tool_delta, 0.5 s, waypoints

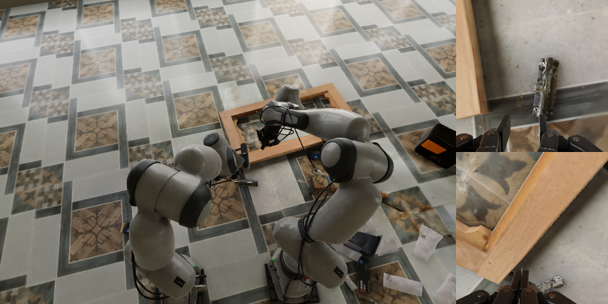R 158 1121 663, -25 93 -27, 77 3 -63, 5. L 31 1158 539, 32 95 3, 7 1 -100, 34. Camera 1244, -2 87 49, 100 2 0

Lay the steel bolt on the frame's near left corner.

R529469513489479484495 L505508530494502513498
